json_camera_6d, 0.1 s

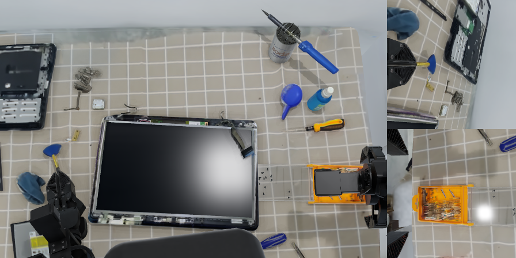R 359 122 996, 14 22 96, 0 -97 22, 108. L -299 111 1068, -28 -69 67, 94 -34 4, 8. Camera 1109, 0 -23 -97
{"right": {"position": [0.359, 0.122, 0.996], "rotation": [-0.990, 0.027, 0.139, 0.005, -0.974, 0.225], "gripper": 0.108}, "left": {"position": [-0.299, 0.111, 1.068], "rotation": [-0.205, -0.641, -0.740, 0.938, -0.344, 0.038], "gripper": 0.008}}

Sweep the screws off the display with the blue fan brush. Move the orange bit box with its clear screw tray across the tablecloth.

{"right": {"position": [0.359, 0.123, 0.996], "rotation": [-0.990, 0.028, 0.139, 0.004, -0.975, 0.224], "gripper": 0.108}, "left": {"position": [-0.300, 0.112, 1.075], "rotation": [-0.205, -0.640, -0.741, 0.938, -0.345, 0.038], "gripper": 0.000}}
